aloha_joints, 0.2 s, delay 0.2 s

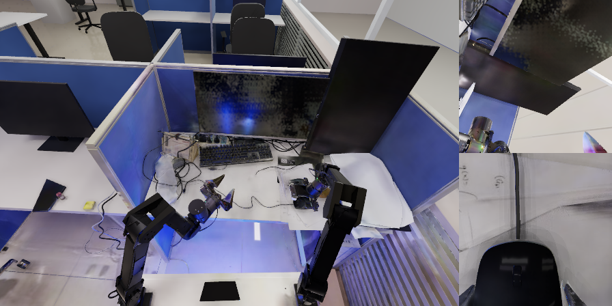R joints -19 118 86 -60 -13 -108, 369 -391 38, 3 22 -97, 100 -3 2, 59. L joints -43 116 42 82 -5 -118, 381 -30 173, 79 -60 12, 23 47 85, 87. Camera -120 -9 893, 69 -3 -72, -2 -100 3
[-0.753, 2.019, 0.742, 1.439, -0.096, -2.064, 1.00, -0.325, 2.054, 1.509, -1.039, -0.230, -1.877, 0.67]

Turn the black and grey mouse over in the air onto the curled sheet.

[-0.753, 2.019, 0.742, 1.439, -0.096, -2.064, 1.00, -0.326, 2.075, 1.516, -1.061, -0.204, -1.883, 0.34]
